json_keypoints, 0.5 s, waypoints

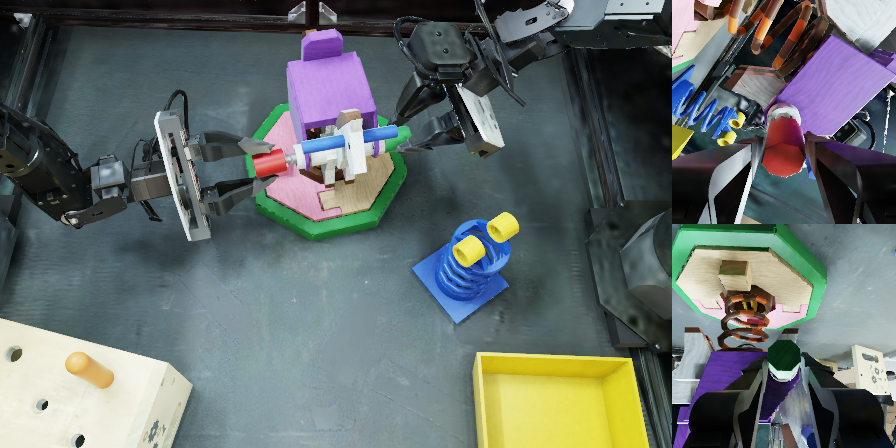R 129 -109 139, -15 68 -72, -96 -27 -5, 26. L 87 45 135, 25 -97 4, 58 18 80, 28. Camera -261 -11 699, 44 -4 -90, 1 -100 5
{"right": {"points": [146.7, -190.2, 225.2, 150.7, -102.9, 139.9, 106.7, -115.2, 137.5]}, "left": {"points": [57.0, 161.2, 130.7, 101.0, 49.5, 154.2, 73.5, 40.8, 116.4]}}

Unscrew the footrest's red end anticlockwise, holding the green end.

{"right": {"points": [146.9, -190.5, 225.1, 138.5, -106.8, 138.9, 119.3, -112.2, 137.9]}, "left": {"points": [57.2, 161.3, 128.2, 107.7, 51.4, 160.0, 67.6, 39.1, 104.2]}}
